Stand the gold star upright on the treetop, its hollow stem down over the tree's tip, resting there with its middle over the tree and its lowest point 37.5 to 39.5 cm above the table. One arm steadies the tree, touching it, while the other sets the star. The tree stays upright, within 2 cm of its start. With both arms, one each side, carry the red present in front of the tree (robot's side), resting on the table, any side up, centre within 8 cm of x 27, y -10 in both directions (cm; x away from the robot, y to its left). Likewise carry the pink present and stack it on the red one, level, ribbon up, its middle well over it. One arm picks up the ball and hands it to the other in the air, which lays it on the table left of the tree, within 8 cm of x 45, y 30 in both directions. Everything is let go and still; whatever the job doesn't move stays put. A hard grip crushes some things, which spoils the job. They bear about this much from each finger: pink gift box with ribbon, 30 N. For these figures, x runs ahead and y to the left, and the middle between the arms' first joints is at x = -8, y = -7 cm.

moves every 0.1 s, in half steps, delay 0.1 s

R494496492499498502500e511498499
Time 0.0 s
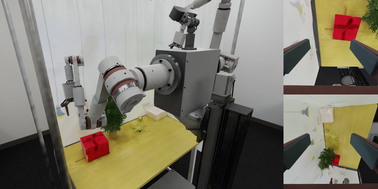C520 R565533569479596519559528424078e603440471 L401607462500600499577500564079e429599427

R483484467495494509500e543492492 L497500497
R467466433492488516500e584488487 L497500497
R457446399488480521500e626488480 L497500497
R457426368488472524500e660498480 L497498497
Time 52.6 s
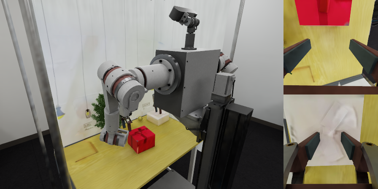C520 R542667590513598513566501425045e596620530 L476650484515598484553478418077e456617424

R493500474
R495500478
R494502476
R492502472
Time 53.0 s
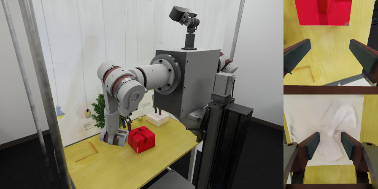C520 R541667586514598513566501425045e596621528 L476650484515598484553478418077e456617424

R492502472
R494502476e508502499
R494502479e509502502
R497502482
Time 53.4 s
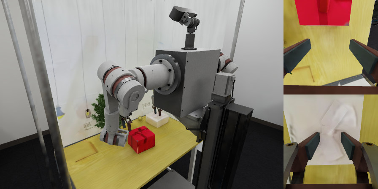C520 R539668581514598513566501425045e596621527 L476650484515598484553478418077e456617424

R497502479
R495500481
R494500482
R496502486
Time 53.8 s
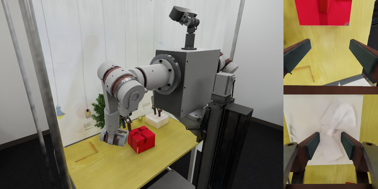C520 R539668577514598513566501425045e597622526 L476650484515598484553478418077e456617424

R497502487e509500508
R497502487e509500511
R498500490
R496500489
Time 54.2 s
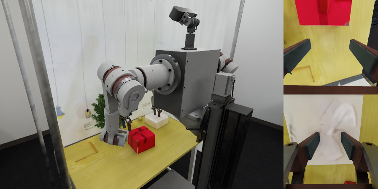C520 R538668575514598513566501425045e597622526 L476650484515598484553478418077e456617424

R496502489
R498502490
R498500490
R498502490e508500509
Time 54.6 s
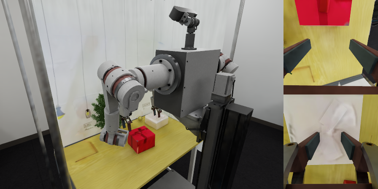C520 R537668574514598513566501425045e597622525 L476650484515598484553478418077e456617424

R501502493e511500512
R503500497
R499502494
R498502493
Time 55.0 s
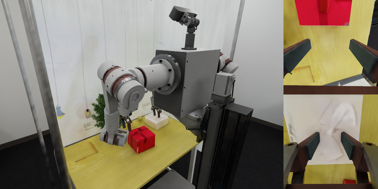C520 R537668573513598513566501425045e598622526 L476650484515598484553478418077e456617424

R498500493
R498500493
R498500493e506500508
R501502493e508500509
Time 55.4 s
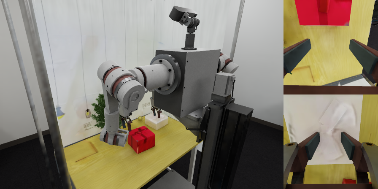C520 R537668571514598513566501425045e598622526 L476650484515598484553478418077e456617424

R501502496
R499500494
R499500494
R498502493
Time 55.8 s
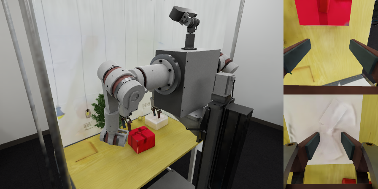C520 R536668571513598513566501425045e599622527 L476650484515598484553478418077e456617424

R498502496
hold
hold
hold
R500500500
hold
R500498500
R501496498
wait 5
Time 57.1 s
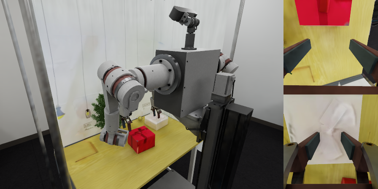C520 R536667570514598513566501425045e598622527 L476650484515598484553478418077e456617424

R505478504500500500533
R508456506500500500533
R503472505502500501523
R497494503502500501506
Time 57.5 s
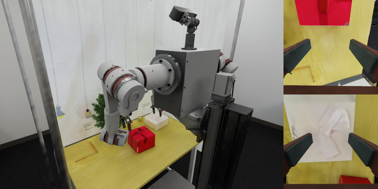C520 R537662571514598513566501425078e598621528 L476650484515598484553478418077e456617424

hold
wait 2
R504500508497500500500e500500503
R517504527492500504500e503500505
R531508550488500508500e508502506
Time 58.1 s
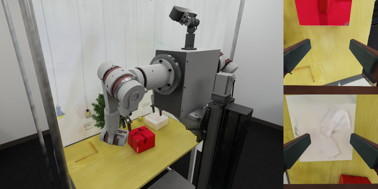C520 R538663572512599509567498426078e598621528 L476650484515598484553478418077e456617424

R543512564483500512500e508502509
R550514568480500515500e508500512
R554518563482500516500e508502509
R552520554486500517500e509502508
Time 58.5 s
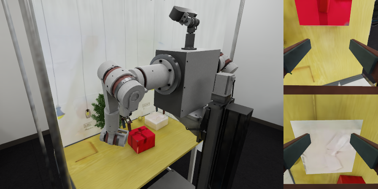C520 R549666586502600495569495428078e600622530 L476650484515598484553478418077e456617424

R542516540489500517500e506502505
R526510525492500509500e502500504
R508504509e500500503
hold
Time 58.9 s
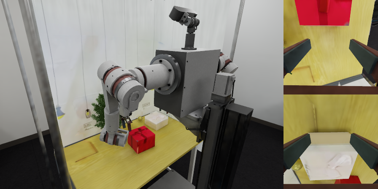C520 R555669592495599490569496428078e601622531 L476650484515598484553478418077e456617424

hold
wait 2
L508502512504500498500e500498503
L532508543507500495500e503492515
L559512576511500491500e506484534
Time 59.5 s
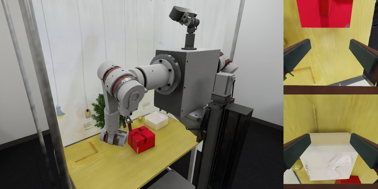C520 R555669592495599490569496428078e601622531 L479652488517598486553479418077e456615426

L579514599514500486500e507478542
L591514610514498486500e509472549
L591512610516496487500e512470549
L582508595515498489500e511472543
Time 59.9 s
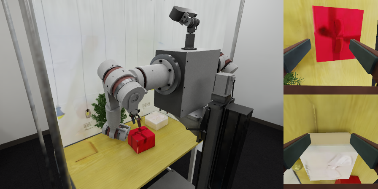C520 R555669592495599490569496428078e601622531 L498655511527596498552484416077e458611434

L563506571511498491500e509476533
L537504544505498494500e506486521
L513502516e502494510
hold
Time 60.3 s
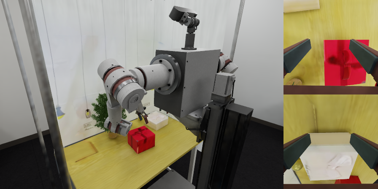C520 R555669592495599490569496428078e601622531 L507655522532595503553485416077e459607439

hold
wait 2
L505504509501498498500e500498503
L520514535504494495500e501490511
L534526565506490492500e504480524
